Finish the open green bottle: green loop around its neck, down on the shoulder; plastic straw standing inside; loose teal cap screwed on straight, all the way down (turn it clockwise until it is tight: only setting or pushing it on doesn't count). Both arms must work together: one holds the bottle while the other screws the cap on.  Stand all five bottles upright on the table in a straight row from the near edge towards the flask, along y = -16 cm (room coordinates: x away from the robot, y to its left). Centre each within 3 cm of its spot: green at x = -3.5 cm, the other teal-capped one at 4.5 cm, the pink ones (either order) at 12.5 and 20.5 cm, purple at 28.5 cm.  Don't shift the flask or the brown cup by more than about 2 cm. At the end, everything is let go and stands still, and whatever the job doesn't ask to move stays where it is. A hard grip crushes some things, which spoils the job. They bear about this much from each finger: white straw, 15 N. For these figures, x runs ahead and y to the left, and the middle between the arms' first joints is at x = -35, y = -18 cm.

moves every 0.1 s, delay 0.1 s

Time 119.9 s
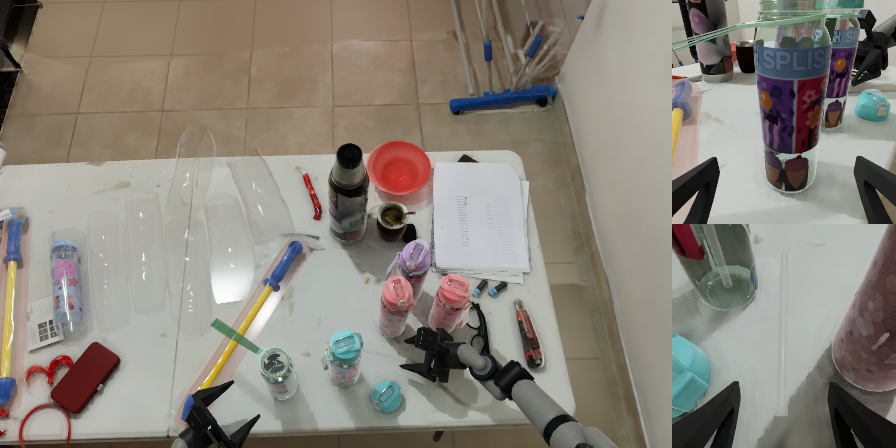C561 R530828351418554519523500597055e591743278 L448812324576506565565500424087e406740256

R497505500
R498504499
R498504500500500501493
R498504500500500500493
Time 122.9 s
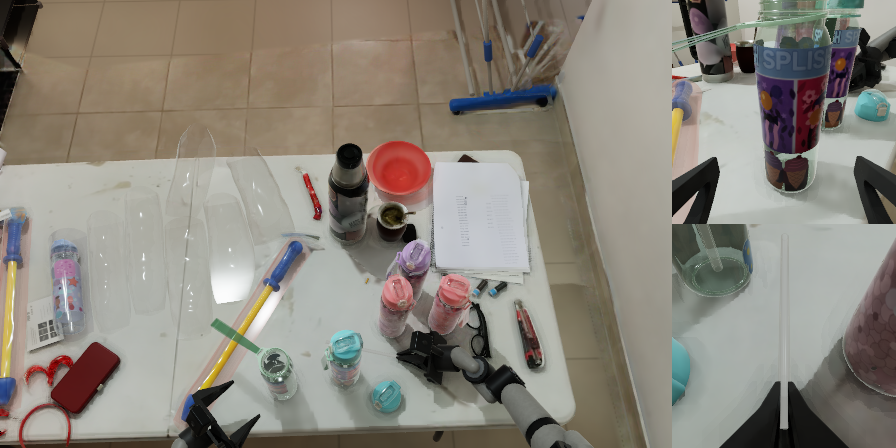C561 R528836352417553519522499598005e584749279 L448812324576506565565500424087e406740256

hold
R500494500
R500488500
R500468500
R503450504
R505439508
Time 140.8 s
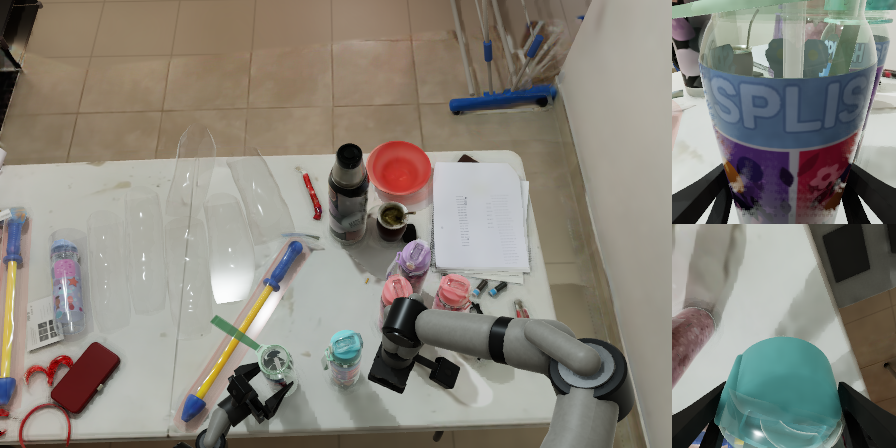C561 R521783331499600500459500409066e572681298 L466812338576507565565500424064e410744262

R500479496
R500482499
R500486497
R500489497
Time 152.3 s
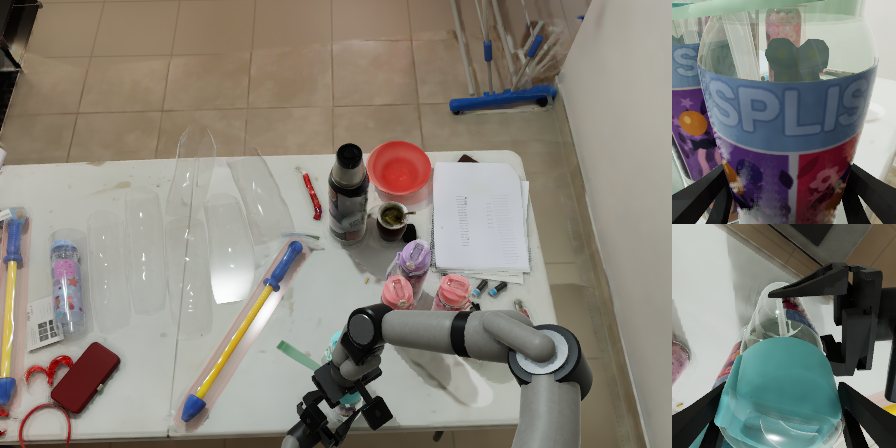C561 R499788323499600498415498448066e562684304 L501815325575507565565500424064e418757252

R501501501500527500490
R501501501500527500490
R501501501500527500490
R501500502500527500490
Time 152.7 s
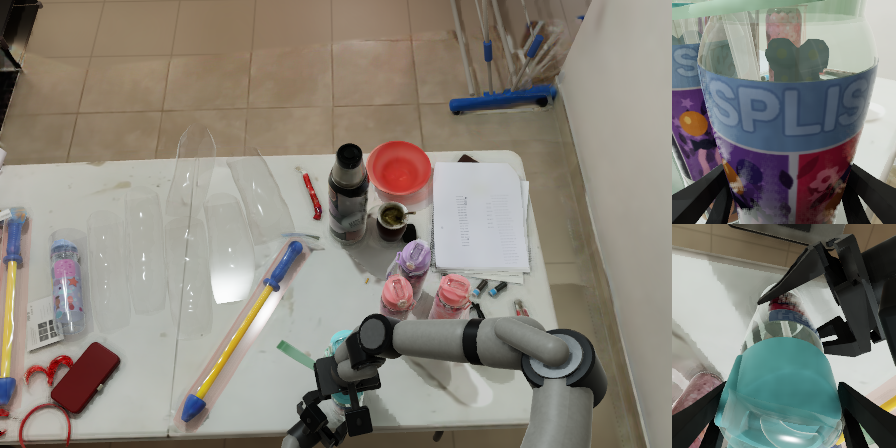C561 R499788324499600499401498484066e565684302 L501815325575507565565500424064e418757252

R501501501500527499490
R501503501500527499490
R501503501500527500490
R501502500499528501490
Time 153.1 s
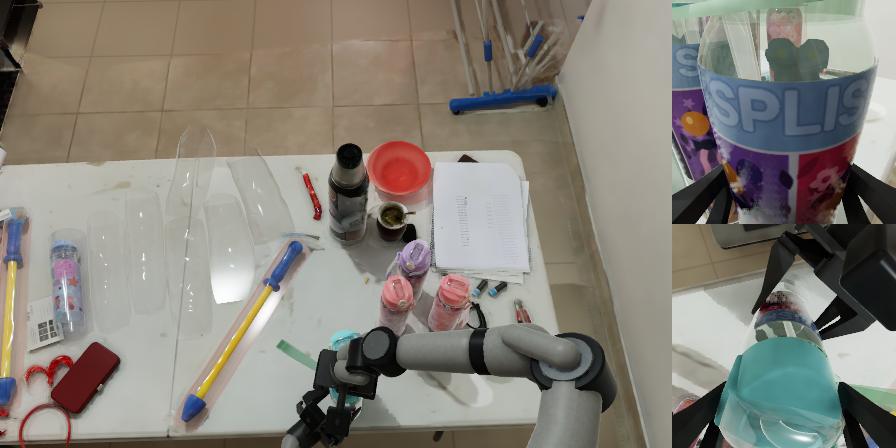C561 R499788324499600500404499528066e568685301 L501815326575507565565500424064e418757252

R500503499499527501490
R500504499499527500490
R500505499499527500490
R499504498499527501490
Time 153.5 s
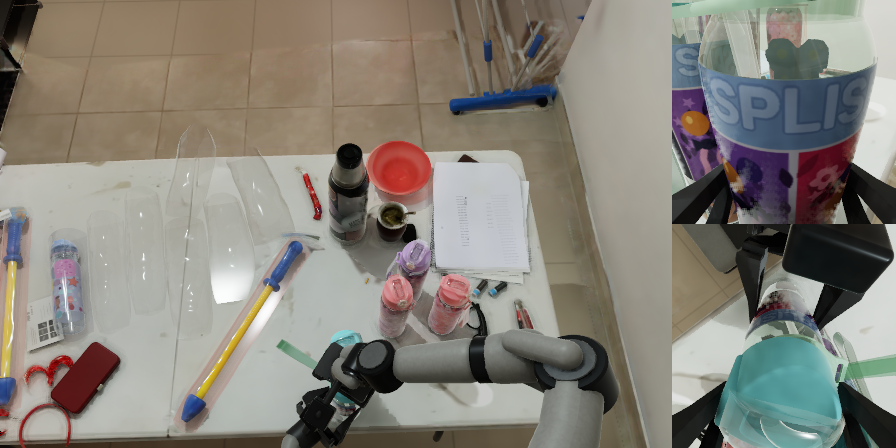C561 R499788324499600500419499559066e570687302 L501815326575507565565500424064e418757252

R500505498499527501490
R500505499499527500490
R500505499499527500490
R500504499499528500490e502531505
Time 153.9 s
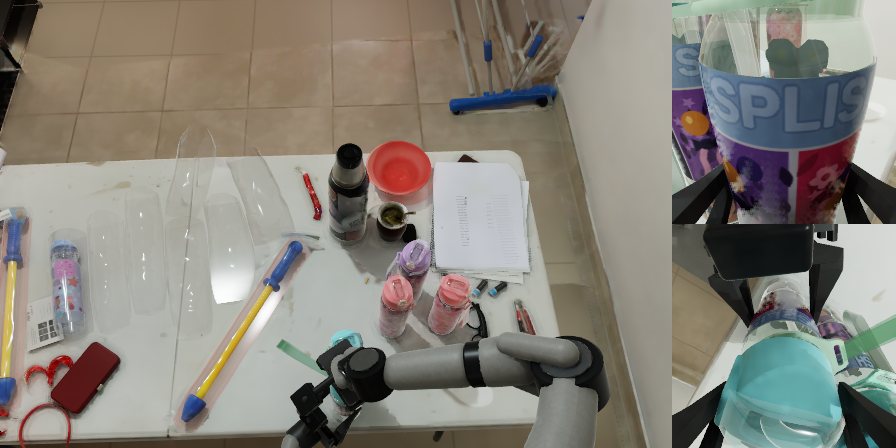C561 R499788324499600500448499585066e570694303 L501815325575507565565500424064e418757252

R499504498499527501490e502536504
R500505497499527501490
R500500500500500500490
R500500500500500500490 L500500502
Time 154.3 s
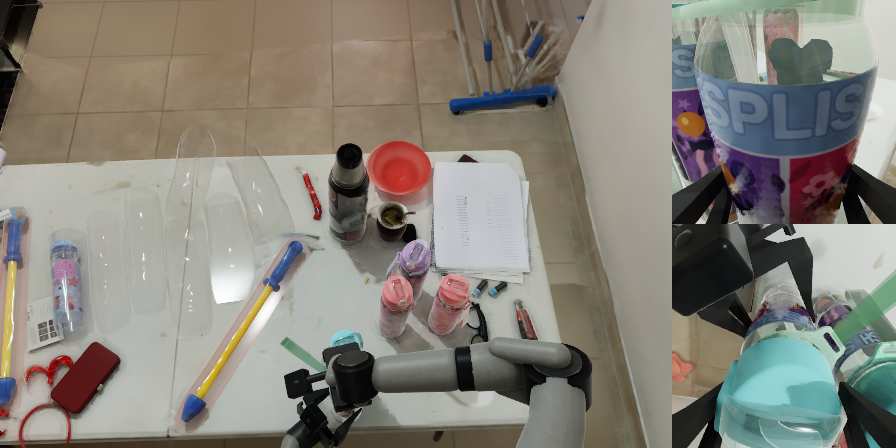C561 R498788323498600501477499597066e570705305 L501815325576507565565500424064e418757252

R501499501500504500490
R500501501500505500490 L498502502
R498500501500503501490 L497502501
R498500501500505501490 L498502500
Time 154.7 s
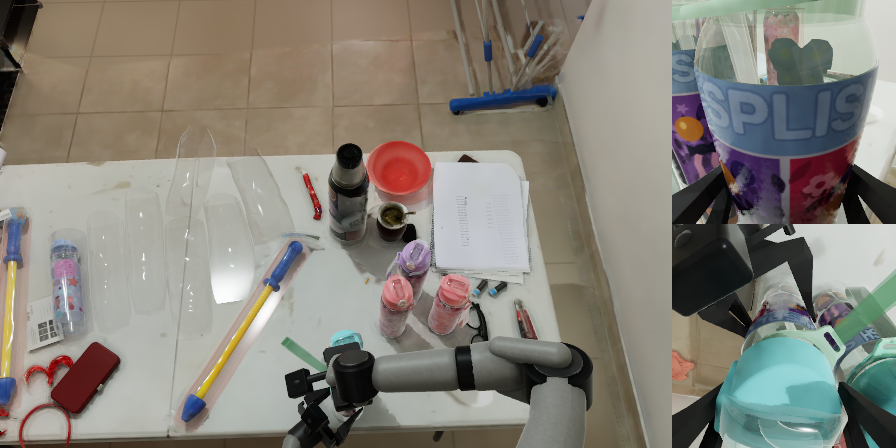C561 R499788323499600500478499598066e570704305 L502814325576506565565500424064e419757252

R499501501500506501490 L499502500
R500500500500500500490 L498501501
R500500500500500500490 L499501502
L499501501
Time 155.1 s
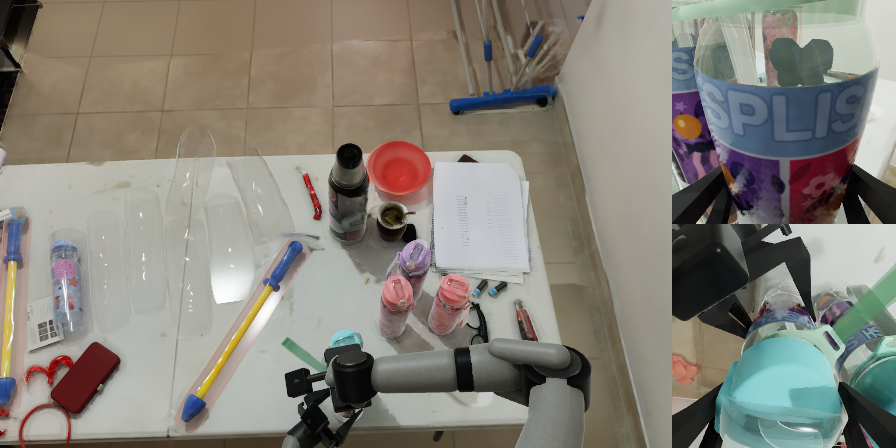C561 R499788323499600501482499598066e570706305 L502814325576507564565500424064e418757252

hold
hold
hold
R500500500500501500514 L500500500500500500520
R500500500500500500510 L500500500500500500520
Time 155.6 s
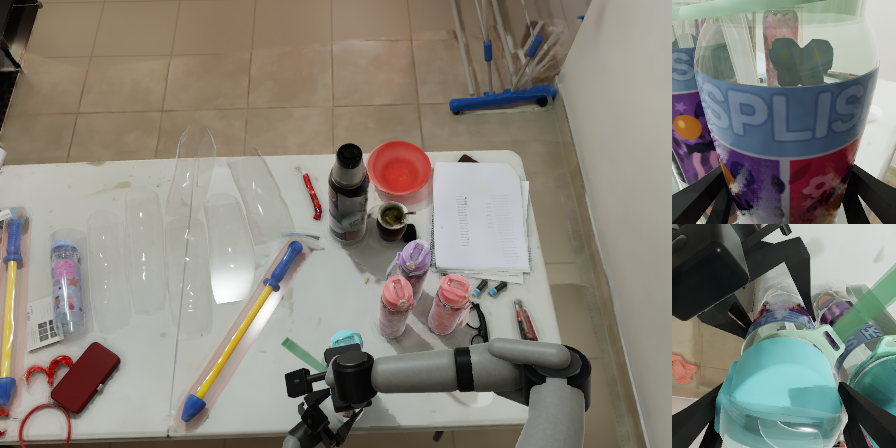C561 R499788323499600501482499598066e570706305 L502814325576507565565500424065e418757252

R499500500500500500509 L500500500500500501517
R498500501
hold
hold
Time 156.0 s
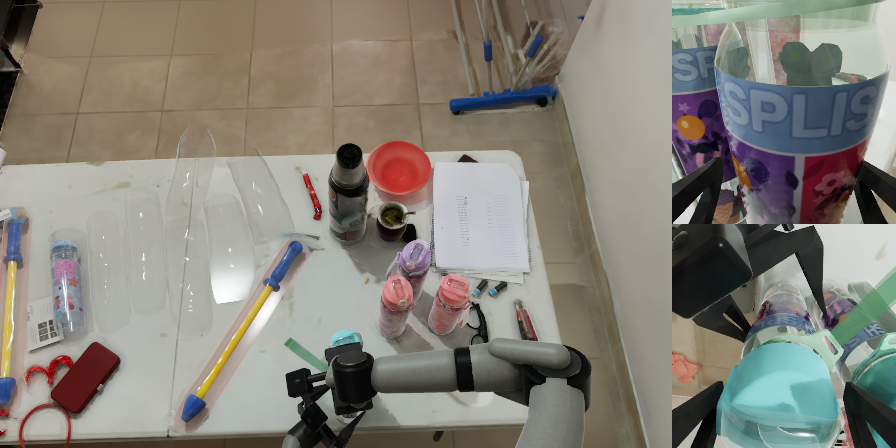C561 R499788323500600500482500598074e570706305 L501814325576507565565500424082e418757252

hold
R500495501 L494500494
R500490501 L488500489
R499482500 L481501484
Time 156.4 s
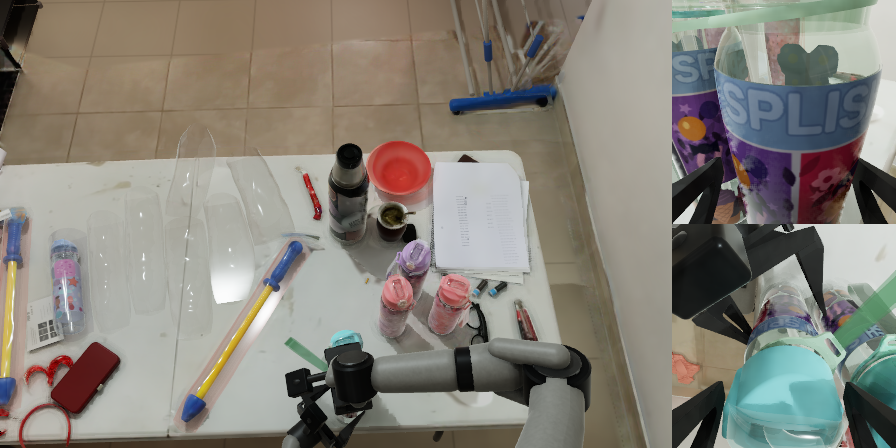C561 R499788323499600501482499598074e570705305 L500814325576507565565501424082e418756252

R500478500 L480501482
R501480497 L483501483e492494487
R502484497499500500512 L486500486500500499506e494496487
R502487497499500500512e500483499 L490500487500500499506
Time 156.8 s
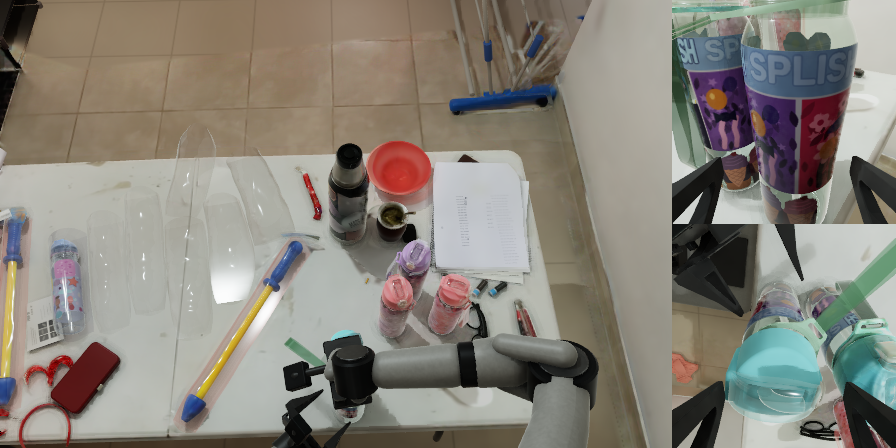C561 R499781324499600501482498598076e571701305 L493814319575507565566501424083e414753249

R501489498499500499507e498483499 L492500489
R500490502 L493499492
R501493501 L493498494
R501494499 L494499495
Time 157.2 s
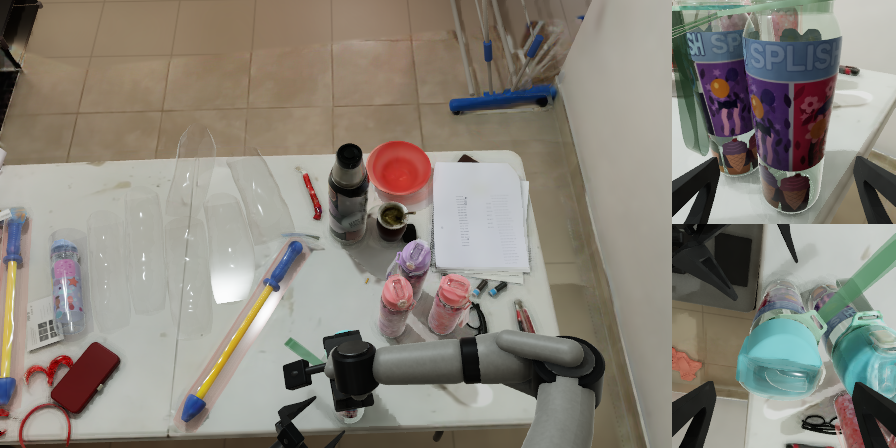C561 R499777324499600501482499598085e570696304 L490814315576508565565500424087e412751247

R500495497 L495499496
R500495498 L496499496e499500492
R501494498e498487498 L495499496e499500491
R501494498e498486498 L497500492
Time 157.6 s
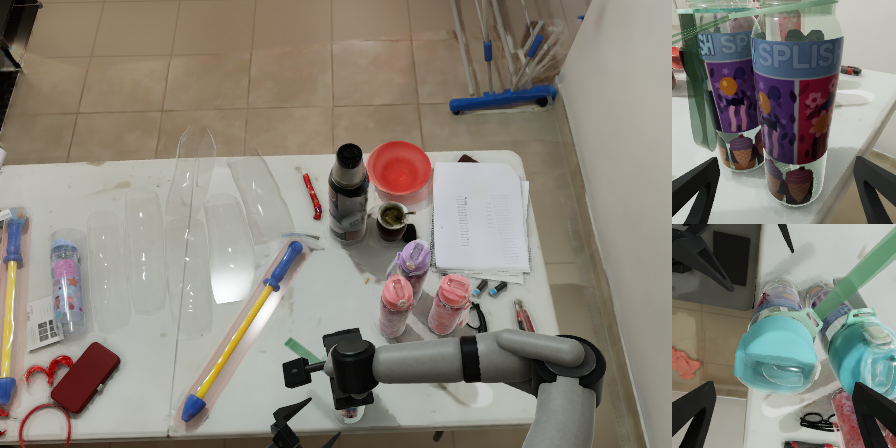C561 R499775323499600499482501598085e570694304 L487814316575507566566502425087e412751246

R500495502 L499501493
R502499502 L500499496
L500498498
L500498498
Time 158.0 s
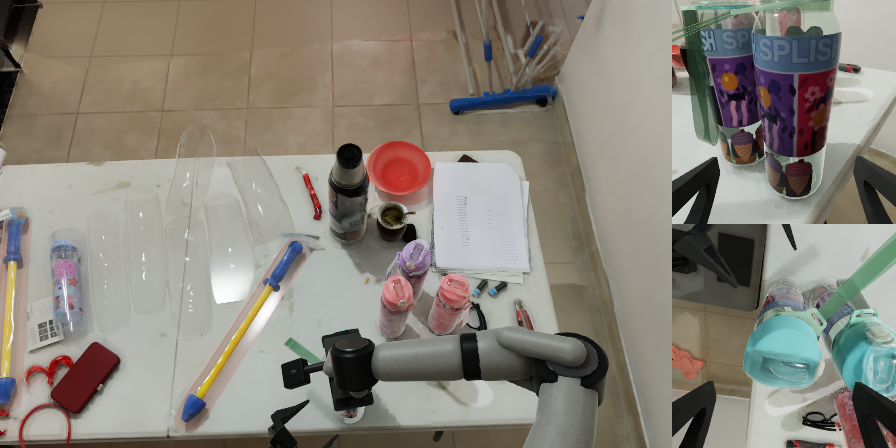C561 R499774323499600500482500598085e570692304 L487814314575508566566501425087e411751245

L501499498
L501499498
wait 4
R498500502501500501500e501502500
R495500507501499503500e501502500
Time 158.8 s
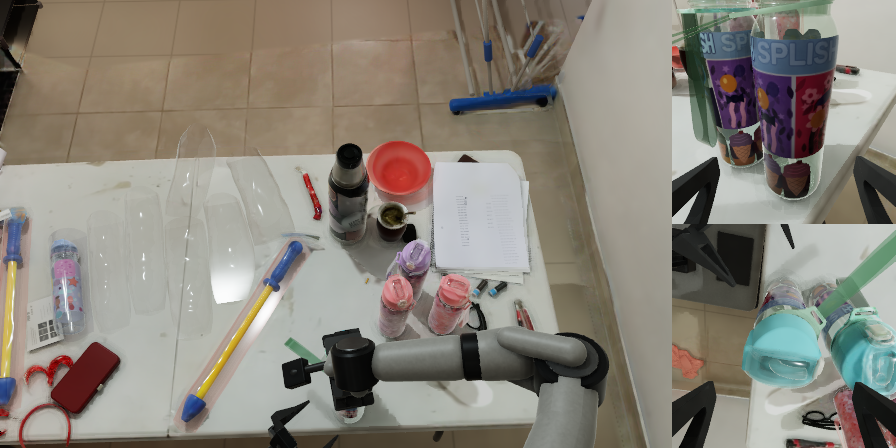C561 R499774323499600500482500598085e570692304 L487814314575507566566501425087e411751245

R490500514501499506500e502503500
R486499522501498508500e503504500
R486497530501497509500e503505500
R486496533501495509500e504505500
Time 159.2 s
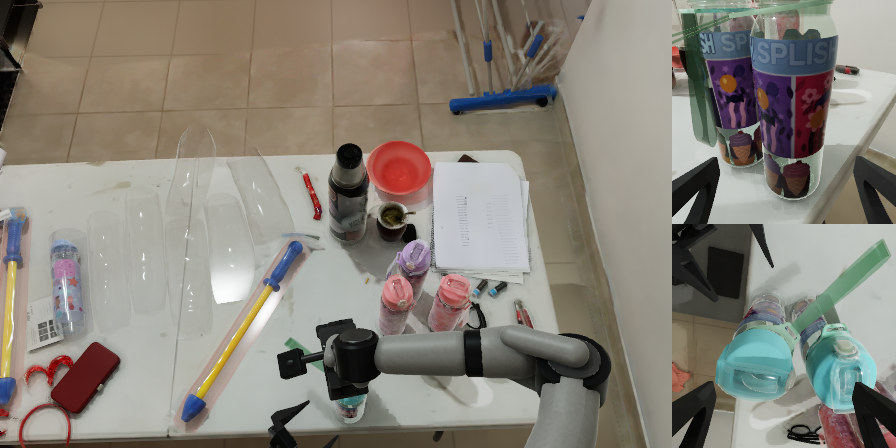C561 R494773329490600502479496598085e571692304 L487814314575507566566501425087e411751245

R488496536501493509500e504506500
R492495538502492508500e505507500
R498495539502491507500e506508499
R504496539502489505500e506508499
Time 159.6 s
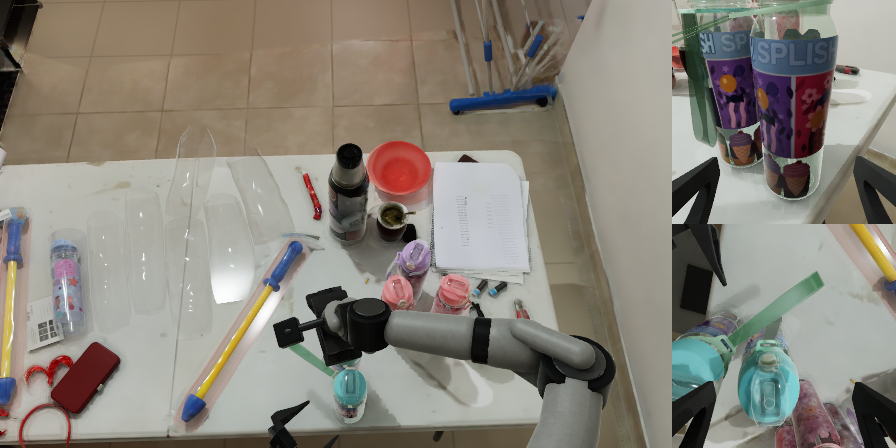C561 R489770344477597504469489594085e572694304 L487814314575507566566501425087e411751245

R512498538503488502500e506508499
R520500535503488499500e506508499
R527502531502487496500e506507499
R534505528501487494500e506507499
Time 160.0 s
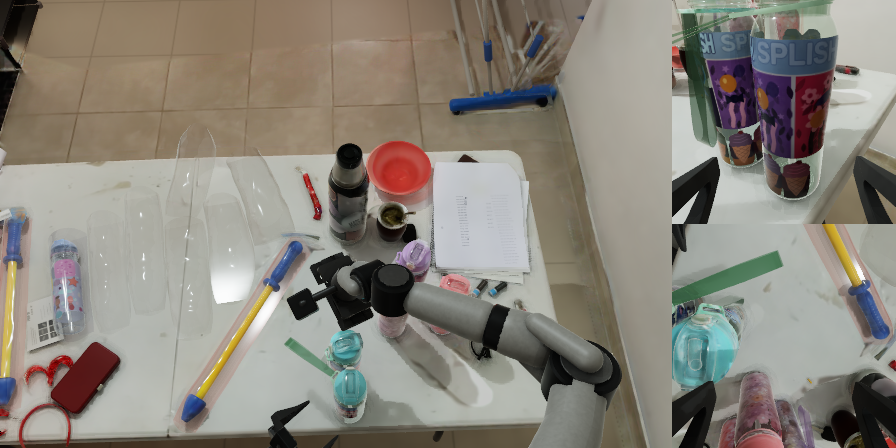C561 R493768359473596505452483586085e575697303 L487814314575507566566501425087e411751245

R539508524501488492500e506507499
R543510520500489490500e506507499
R543511515499490489500e505507499
R542510512499492489500e504506499
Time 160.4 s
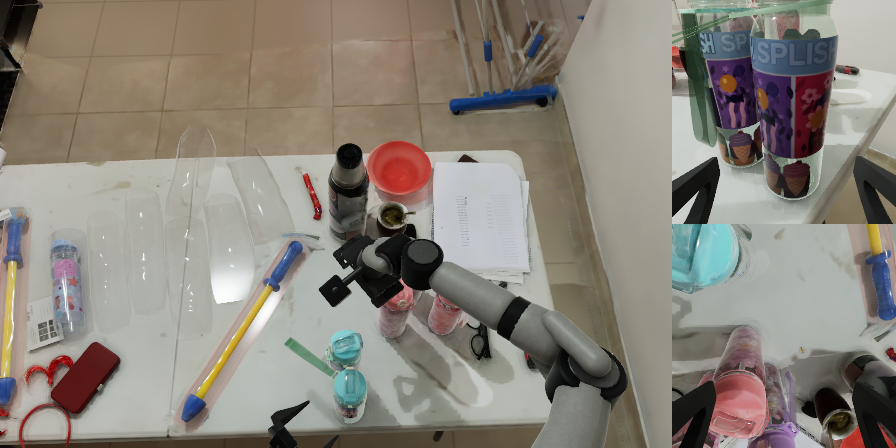C561 R508770369483599503436487576085e577699303 L487814314575507566566501425087e411751245

R540510509498493489500e504506499
R535509506498494490500e503505499
R527507504498496493500e502504499
R517505501498498495500e501503500
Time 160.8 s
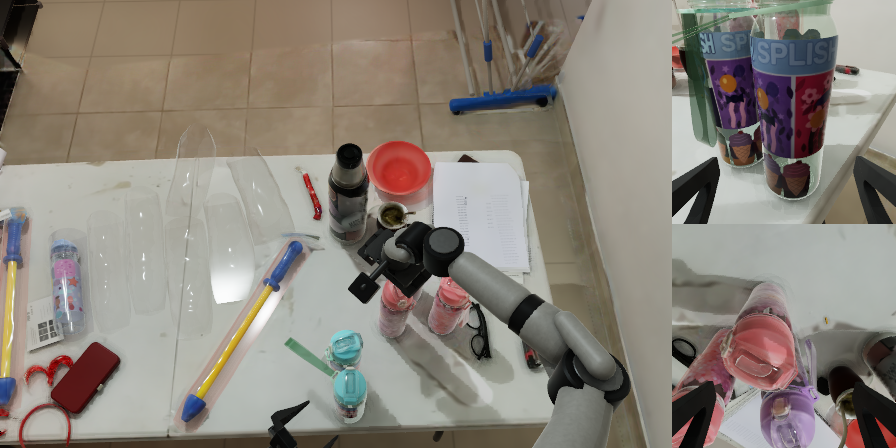C561 R522773373496600501428496569085e578700302 L487814314575507566566501425087e411751245

R509503501e501502500
R504502500
R503502500
R503502500
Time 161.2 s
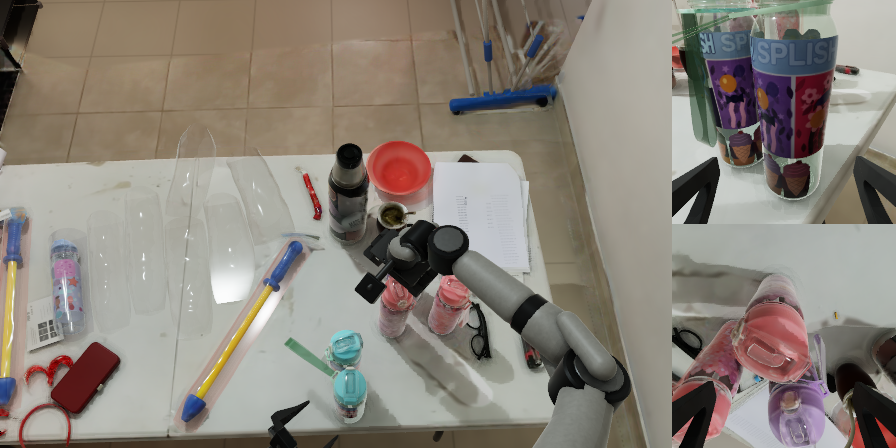C561 R524774373498600500427499568085e578701302 L487814314575507566566501425087e411751245

R503502500
R501501499
R501500500
hold
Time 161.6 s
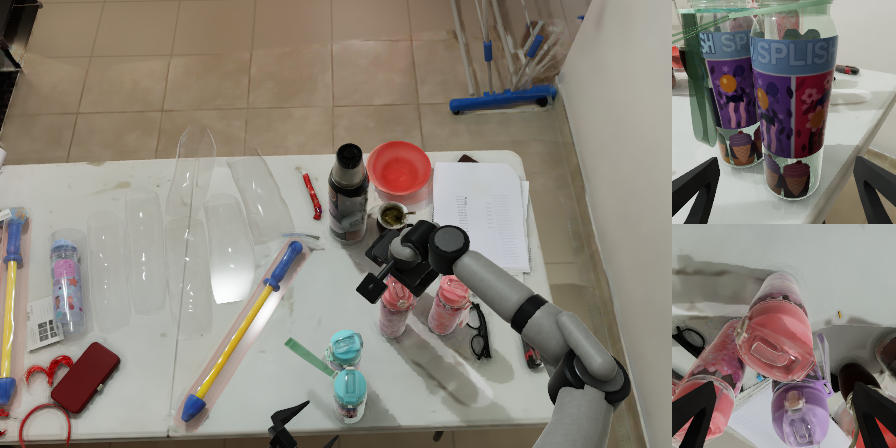C561 R525774373499600500427500568085e579701302 L487814314575507566566501425087e411751245

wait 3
R501509497
R502517495501500500500
R500524495
R500526497
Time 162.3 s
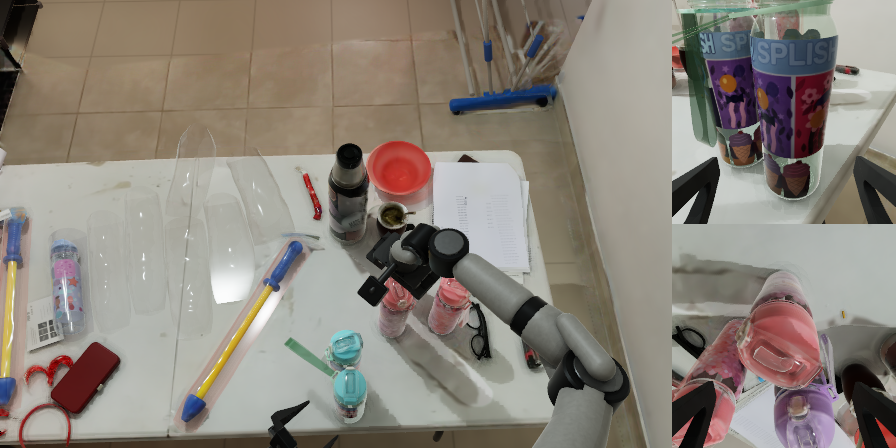C561 R526778372500600500427500568085e579702302 L487814314575507566566501425087e411751245

R497524499
R498521500
R496517500
R496509500501500501492
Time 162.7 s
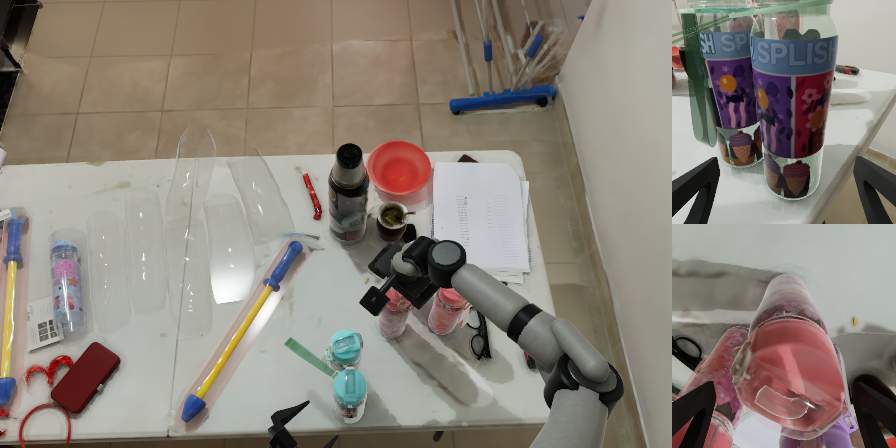C561 R527787372501600500427501569085e578706302 L487814314575507566566501425087e411751245

R496503501501499501492
R497500501501499501485
R497500501501500501485
R497500501501500501485
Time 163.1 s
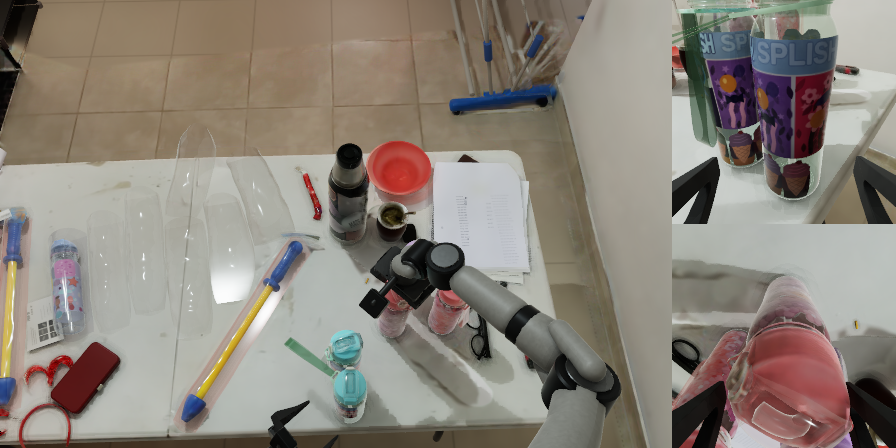C561 R527788371501600500427501568068e578707302 L487814314575507566566501425087e411751245

R496500501501500502485
R497499501500500501492
R498500500500500501492
R498488500500500501492
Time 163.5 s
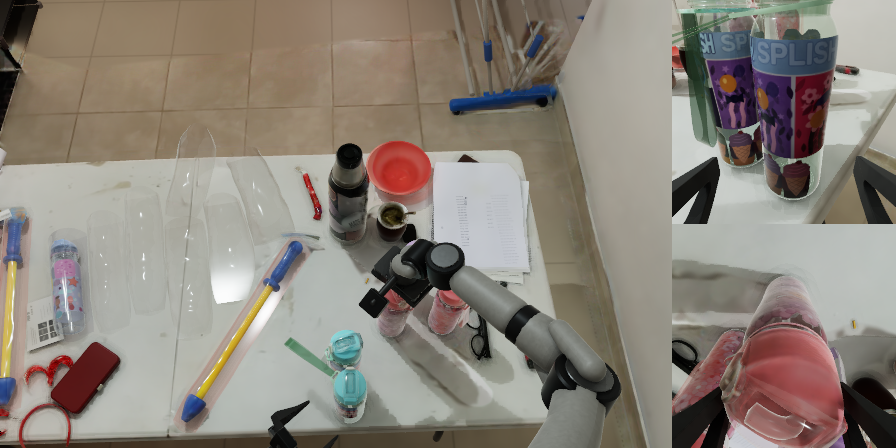C561 R527788372500600500427500568064e578707302 L487814314575507566566501425087e411751245

R498476500
R499480499
R502487501
R503496500
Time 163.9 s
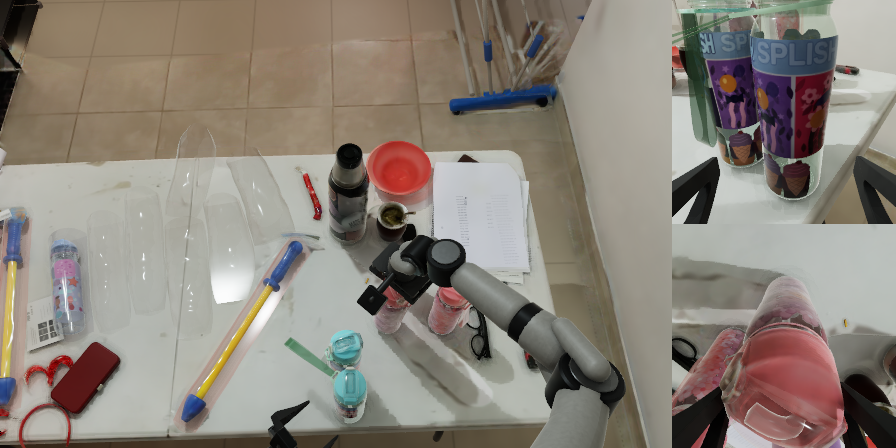C561 R526784372499600501427498568064e579705302 L487814314575507566566501425087e411751245

R502498498
R501498498
R501498498
R501498499
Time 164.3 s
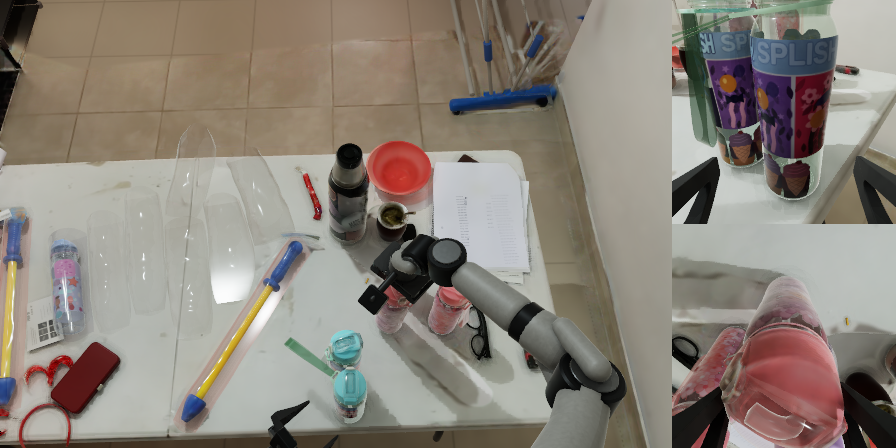C561 R526784372499600501427499568064e579705302 L487814314575507566566501425087e411751245

R500498500
R500498501
R499498501
hold
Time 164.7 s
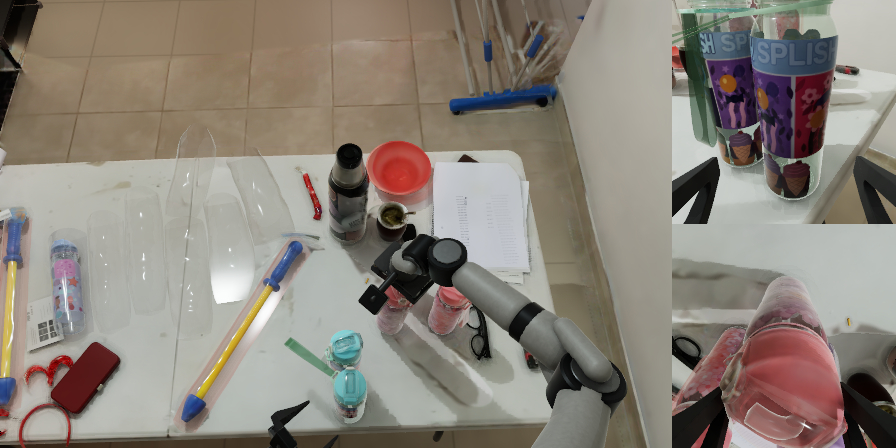C561 R526783372499600500427499568064e579705302 L487814314575507566566501425087e411751245

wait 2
R487499498
R475499495
R465500493
R461501492
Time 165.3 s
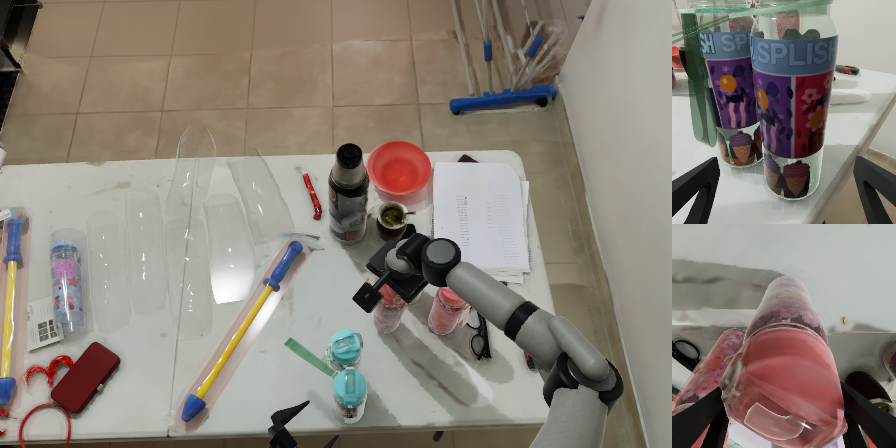C561 R522782372500600501428499570064e577705303 L487814314575507566566501425087e411751245

R465502493
R468502493
R470503493
R472503494
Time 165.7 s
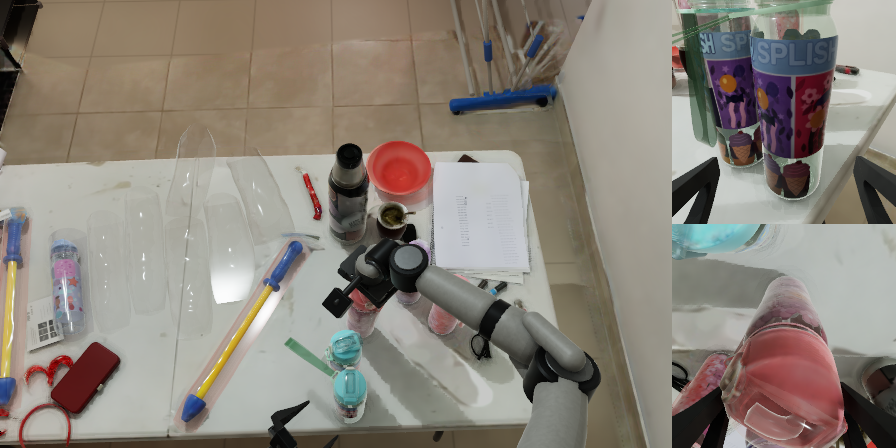C561 R508782369498600500428499570064e571707306 L487814314575507566566501425087e411751245

R479506497
R486509498e486501505
R491510498e488501504
R494510500
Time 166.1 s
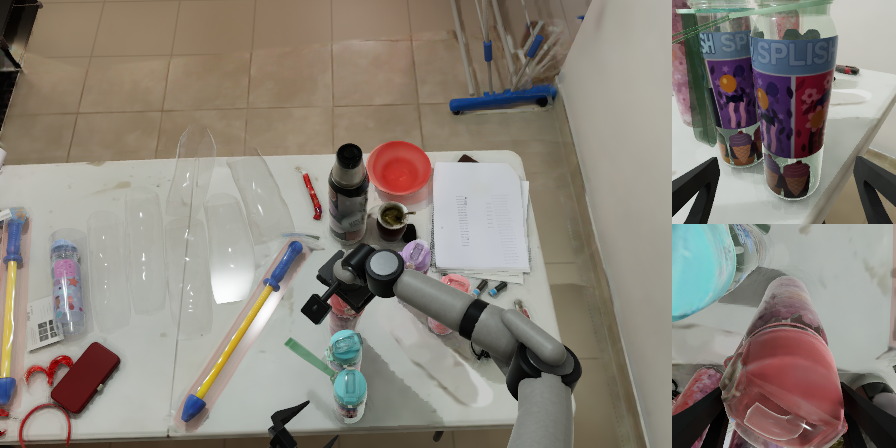C561 R500784366499600499426500568064e566708308 L487814314575507566566501425087e411751245

R494506503
R497507503
R500507502
R501508502
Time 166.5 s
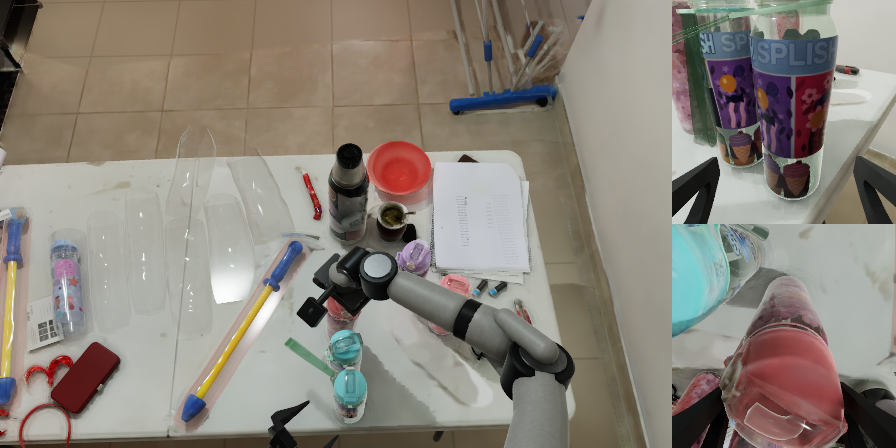C561 R498785366499600499427500568064e564708308 L487814314575507566566501425087e411751245

R500509502
R501509503
R501507503501500499514
R501505502501500499514
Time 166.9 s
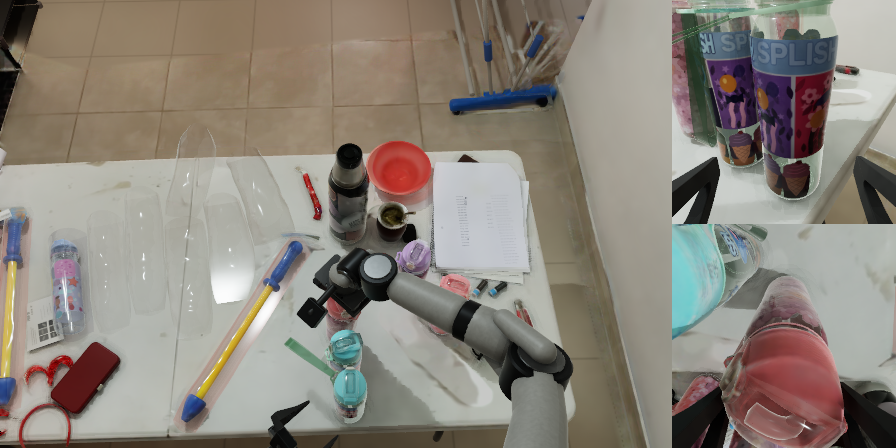C561 R498787366499600499427500568065e564709308 L487814314575507566566501425087e411751245

R500504502500500499510
R501504502
R502504501
R502503500
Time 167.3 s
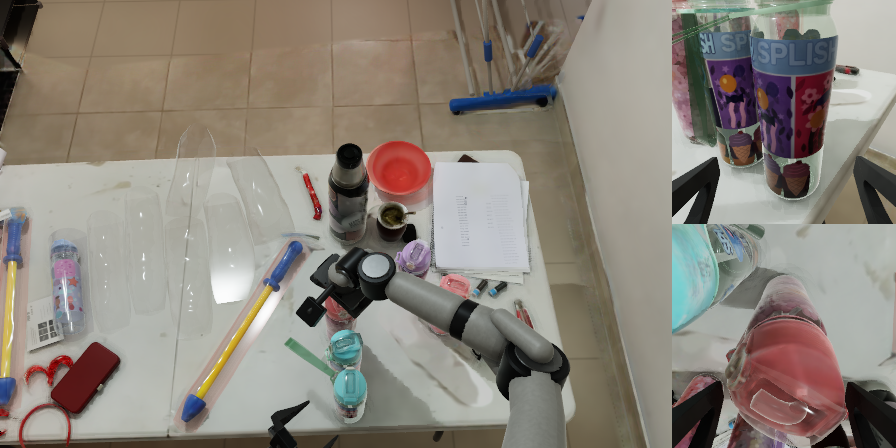C561 R498787367500600500427500569076e563709309 L487814314575507566566501425087e411751245

R501487500
R501470500
R500463500500500500510
R499461502501500501510
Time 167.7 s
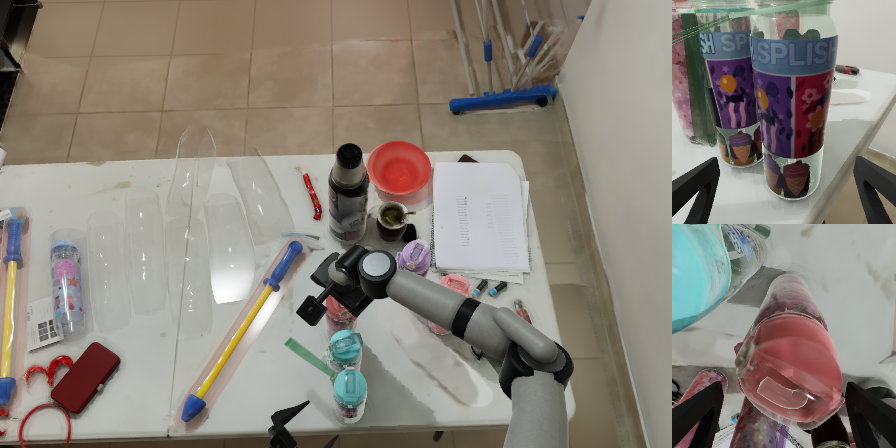C561 R498782367500600499427501568078e564707309 L487814314575507566566501425087e411751245

R501479499500500500506
R502493499e500490499
R501499498e499494500
hold
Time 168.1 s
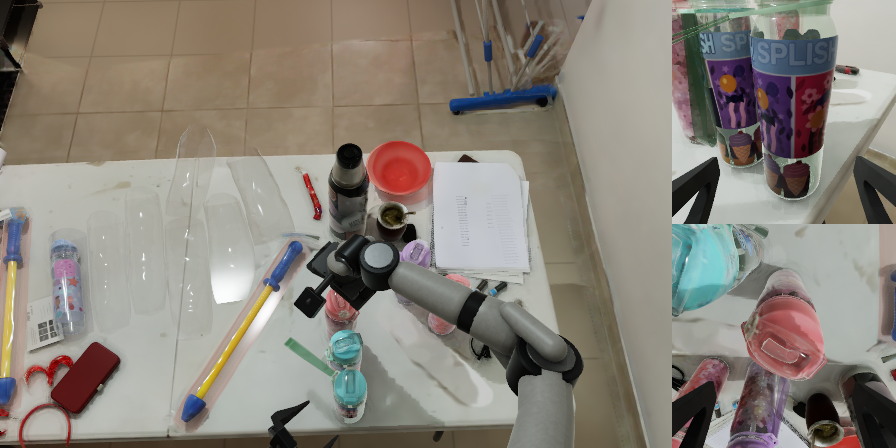C561 R498775366501600499426501567085e565702308 L487814314575507566566501425087e411751245

R499498502
R499498501
R499498501
R499498501
hold
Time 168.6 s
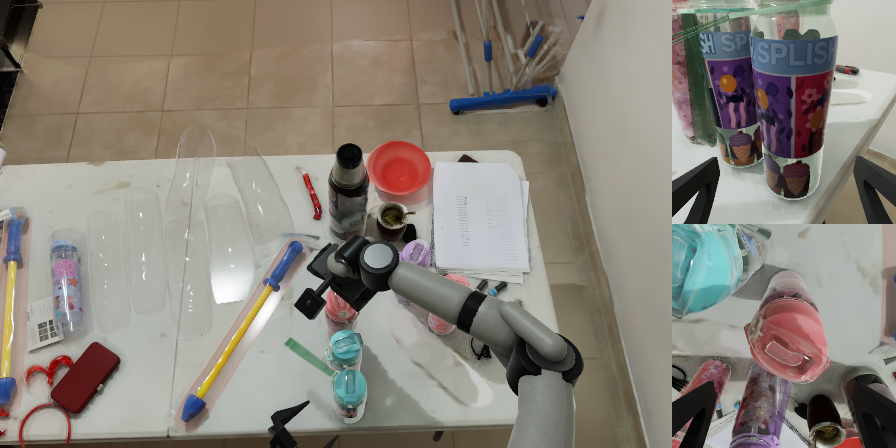C561 R498775366500600500426501568085e565701308 L487814314575507566566501425087e411751245

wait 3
R523506517506504494500e500496499
R577512555520510479500e500488497
R626504582531514466500e500482496
R589495554520510477500e501488497
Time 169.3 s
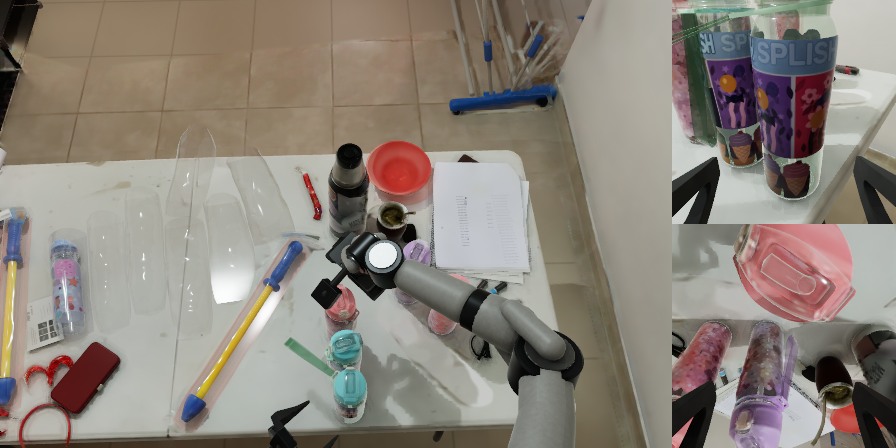C561 R516778380518597516432501573085e565699308 L487814314575507566566501425087e411751245

R554484532513504486500e501491498
R515489515507499493500e498495500
R504496506503499496500
hold
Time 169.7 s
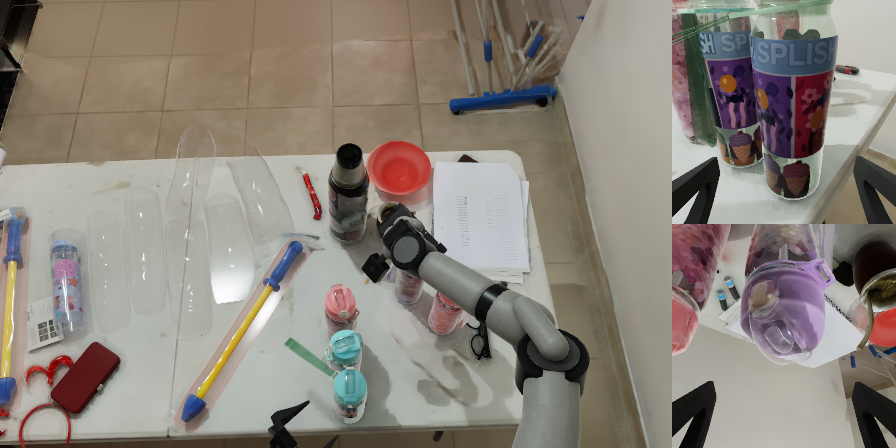C561 R538774393538588530439500579085e565695307 L487814314575507566566501425087e411751245

hold
hold
R501502499
hold
